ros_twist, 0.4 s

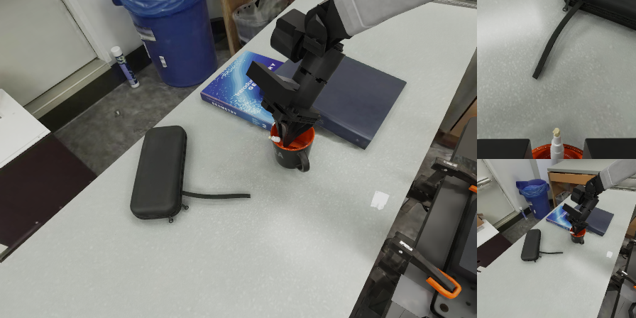R 403 3 67, 22 59 -77, 92 -39 -3, 8. Camera 221 309 518, 43 -39 -81, -79 -60 -13

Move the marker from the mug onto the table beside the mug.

twist: {linear: {x: -0.004, y: 0.040, z: 0.177}, angular: {x: -0.20, y: 0.13, z: -0.07}}
gripper: {position: 0.000}
